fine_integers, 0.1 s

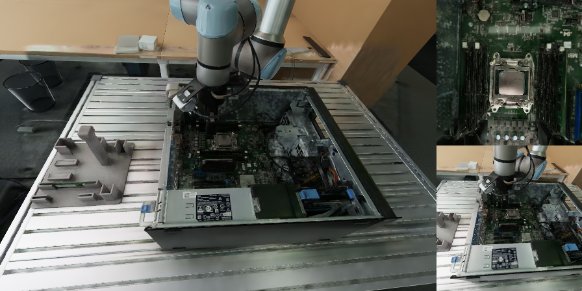R 332 -91 86, -1 -1 -100, 100 -2 -1, 66. Camera 740 -135 511, -62 12 -77, 9 99 8
33160,-9077,8570,-22453,-21971,161,6556

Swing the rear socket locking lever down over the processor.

33091,-7873,8188,-22397,-21916,257,6578
